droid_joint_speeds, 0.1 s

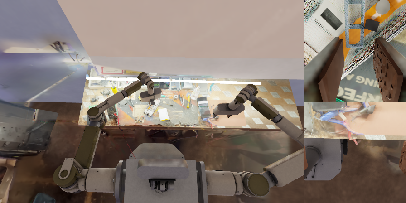R joints 0 24 -109 89 90 42, 385 -403 193, 1 -2 -100, 3 -100 2, 84. L joints 16 93 -45 102 -79 -66, 537 58 24, 0 0 -100, -30 95 0, 24. Camera 39 23 1314, 36 2 -93, 2 -100 -1

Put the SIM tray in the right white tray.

[0.00, 0.00, 0.00, 0.00, 0.00, 0.00, 0.00, 0.00, 0.07, 0.10, -0.01, -0.02, -0.08, 0.71]
